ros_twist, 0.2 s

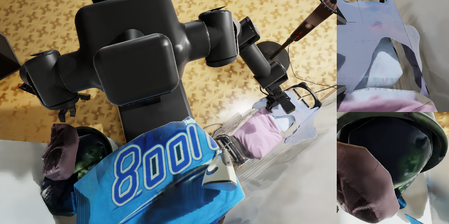R -62 -485 -203, 85 -31 -43, 41 -14 90, 102. L 189 676 -171, 42 44 -79, 26 -90 -36, 85. Camera 270 11 938, -20 6 -98, 27 96 0

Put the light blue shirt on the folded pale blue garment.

right_twist: {linear: {x: 0.041, y: -0.014, z: -0.010}, angular: {x: 0.00, y: 0.00, z: -0.02}}
right_gripper: {position: 0.103}
left_twist: {linear: {x: 0.000, y: 0.000, z: 0.000}, angular: {x: 0.00, y: 0.00, z: 0.00}}
left_gripper: {position: 0.085}
